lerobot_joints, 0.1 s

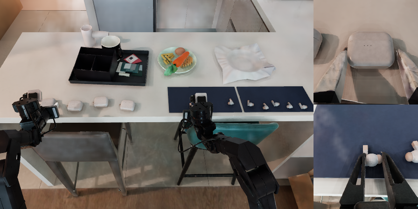R joints 23 137 -86 -24 -15 9, 572 -141 13, 91 9 -41, 9 -100 -1, 23. L joints 15 134 -73 -31 -1 1, 555 474 13, 88 20 -43, 22 -97 0, 63. Camera 1 2 749, 62 1 -79, 4 -100 1
{"right_j1.pos": 22.8, "right_j2.pos": 137.4, "right_j3.pos": -86.0, "right_j4.pos": -24.1, "right_j5.pos": -15.2, "right_j6.pos": 8.5, "right_grip.pos": 23, "left_j1.pos": 15.3, "left_j2.pos": 133.8, "left_j3.pos": -72.9, "left_j4.pos": -31.1, "left_j5.pos": -1.1, "left_j6.pos": 0.9, "left_grip.pos": 63}

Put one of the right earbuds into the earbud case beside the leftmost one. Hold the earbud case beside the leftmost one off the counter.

{"right_j1.pos": 22.8, "right_j2.pos": 137.4, "right_j3.pos": -86.0, "right_j4.pos": -24.3, "right_j5.pos": -15.2, "right_j6.pos": 8.5, "right_grip.pos": 0, "left_j1.pos": 15.3, "left_j2.pos": 133.8, "left_j3.pos": -72.9, "left_j4.pos": -31.1, "left_j5.pos": -1.1, "left_j6.pos": 0.9, "left_grip.pos": 23}
